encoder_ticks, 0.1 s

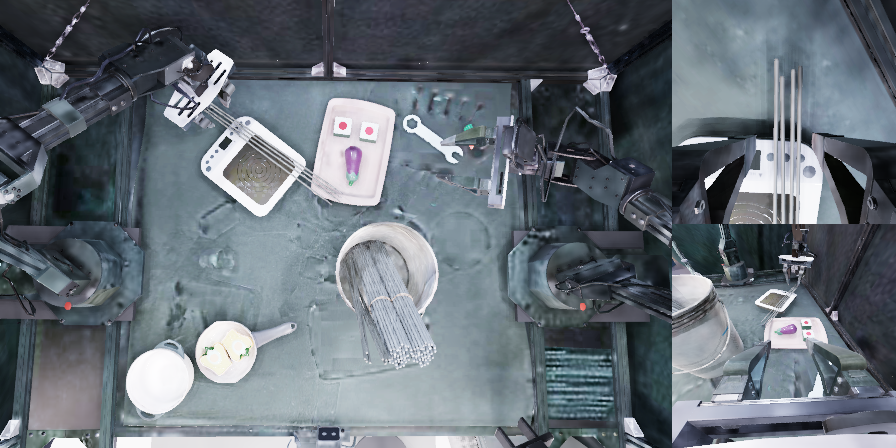R joints -71 -17 62 95 57 -132, 201 -205 164, 14 93 -34, 99 -14 1, 52. L joints 53 16 12 0 61 -92, 320 223 65, 0 0 -100, 82 -57 0, 43. Camera 3 -2 882, 12 -2 -99, 1 -100 2
1242,1850,2754,3128,2692,551,52,2654,2236,2185,2049,2744,996,43

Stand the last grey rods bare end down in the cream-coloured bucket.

1242,1850,2754,3128,2692,551,52,2653,2246,2195,2049,2722,995,43
